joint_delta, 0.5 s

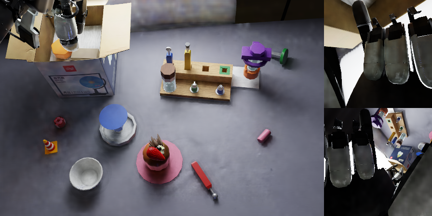R joints 24 -30 23 -43 -72 -54, 354 -277 245, 1 0 -100, -99 -15 -1, 93, tips 34 133 69, 38 10 77, 22 73 5, 37 71 -9, 48 71 -25. L joints -2 -80 108 15 40 53, 602 221 165, -20 -52 -83, 97 -2 -22, 37, tips 44 -103 71, 44 -40 74, 22 -72 11, 34 -72 -3, 47 -70 -18. Camera 136 -7 712, 47 7 -88, 1 -100 -8

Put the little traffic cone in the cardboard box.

L429710228531518514494t500502500i500500500
